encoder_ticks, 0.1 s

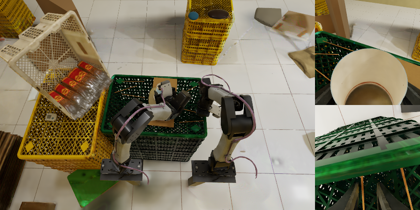R joints 7 105 60 -45 0 112, 300 -195 18, 0 0 -100, -96 27 0, 19. L joints -47 108 58 3 -63 -45, 387 36 122, 86 39 -34, 41 -91 0, 64. Camera -142 39 958, 46 2 -89, 2 -100 -1
2125,3240,2730,1531,2047,3326,19,1515,3280,2704,2082,1332,1541,64

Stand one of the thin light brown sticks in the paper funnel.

2125,3255,2722,1566,2051,3324,19,1516,3294,2691,2109,1334,1541,62
